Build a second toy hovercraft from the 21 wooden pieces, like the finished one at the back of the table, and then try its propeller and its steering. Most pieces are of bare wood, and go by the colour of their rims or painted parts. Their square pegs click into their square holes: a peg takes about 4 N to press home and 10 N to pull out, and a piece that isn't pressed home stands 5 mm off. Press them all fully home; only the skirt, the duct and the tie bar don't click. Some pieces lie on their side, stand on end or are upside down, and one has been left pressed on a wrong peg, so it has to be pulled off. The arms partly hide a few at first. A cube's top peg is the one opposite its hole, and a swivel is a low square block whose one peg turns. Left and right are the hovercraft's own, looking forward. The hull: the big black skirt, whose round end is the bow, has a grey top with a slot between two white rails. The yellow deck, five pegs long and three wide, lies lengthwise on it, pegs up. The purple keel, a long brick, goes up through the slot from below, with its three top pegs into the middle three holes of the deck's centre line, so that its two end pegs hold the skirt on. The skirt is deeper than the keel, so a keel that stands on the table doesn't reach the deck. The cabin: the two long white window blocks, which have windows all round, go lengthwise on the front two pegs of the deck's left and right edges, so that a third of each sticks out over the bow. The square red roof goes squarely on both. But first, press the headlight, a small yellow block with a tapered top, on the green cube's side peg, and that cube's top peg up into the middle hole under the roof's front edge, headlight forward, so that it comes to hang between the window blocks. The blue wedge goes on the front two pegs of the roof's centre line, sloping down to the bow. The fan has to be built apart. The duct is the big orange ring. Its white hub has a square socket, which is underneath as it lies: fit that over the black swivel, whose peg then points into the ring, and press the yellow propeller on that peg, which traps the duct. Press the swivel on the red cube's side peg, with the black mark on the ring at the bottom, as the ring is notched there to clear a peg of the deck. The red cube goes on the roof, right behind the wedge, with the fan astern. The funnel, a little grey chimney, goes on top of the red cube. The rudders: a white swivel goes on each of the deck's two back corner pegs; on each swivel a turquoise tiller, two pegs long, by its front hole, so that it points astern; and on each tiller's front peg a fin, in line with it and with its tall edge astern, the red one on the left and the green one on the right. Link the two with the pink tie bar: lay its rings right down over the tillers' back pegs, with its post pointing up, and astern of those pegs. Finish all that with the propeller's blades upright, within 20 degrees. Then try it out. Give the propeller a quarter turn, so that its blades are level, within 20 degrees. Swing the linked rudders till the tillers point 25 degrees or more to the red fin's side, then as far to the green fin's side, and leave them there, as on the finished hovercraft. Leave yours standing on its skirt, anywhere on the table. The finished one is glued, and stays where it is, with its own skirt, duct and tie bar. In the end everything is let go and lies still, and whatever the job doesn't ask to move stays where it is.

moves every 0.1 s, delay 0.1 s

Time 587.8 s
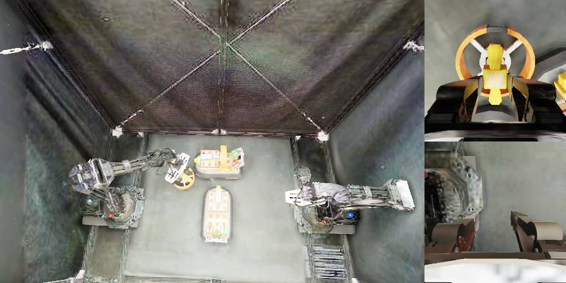C564 R590759301499600500400499503045 L464787341510599496450502413030

L496504502
L496504503
L496503502
L496503501
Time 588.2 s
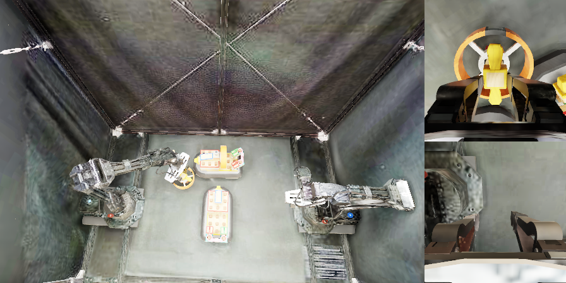C564 R590759301499600500400499503045 L463787342510599496450502413030

L497503500
L497503500
L496504500
L498502500
hold
